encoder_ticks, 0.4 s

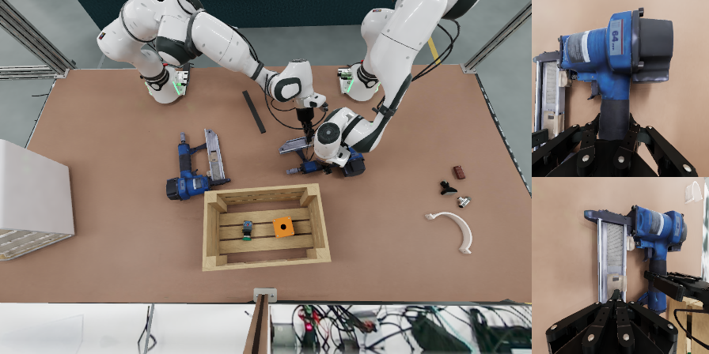R joints 56 55 22 -79 -68 139 12, 308 222 39, 48 23 -85, 83 18 52, 0. L joints -20 25 -12 -126 18 138 -149, 435 285 22, -10 21 -97, 97 23 -5, 55. Camera 824 27 937, -34 -2 -94, 0 100 -2
2680,2674,2294,1151,1279,3635,2189,0,1815,2329,1916,616,2257,3613,354,55

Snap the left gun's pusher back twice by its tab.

2619,2564,2263,942,1231,3707,2274,0,1814,2329,1916,615,2257,3609,353,14
